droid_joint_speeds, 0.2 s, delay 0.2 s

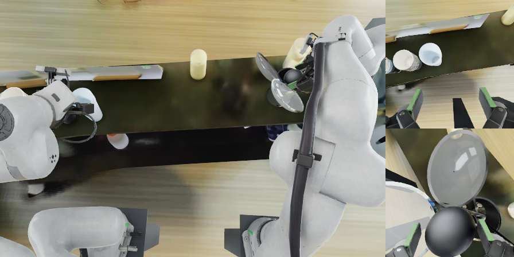R joints 43 17 -66 -113 48 103 -107, 563 -361 262, 7 52 -85, 92 -36 -14, 90. L joints 5 -64 6 -162 1 127 11, 348 361 396, 49 0 -87, 0 -100 -1, 91. Camera 14 -11 1188, 33 1 -94, 5 -100 1

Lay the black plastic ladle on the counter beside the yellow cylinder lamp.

[0.00, 0.00, 0.00, 0.00, 0.00, 0.01, 0.00, 0.01, 0.00, 0.00, 0.00, 0.00, 0.00, 0.00, 0.00, 0.00]
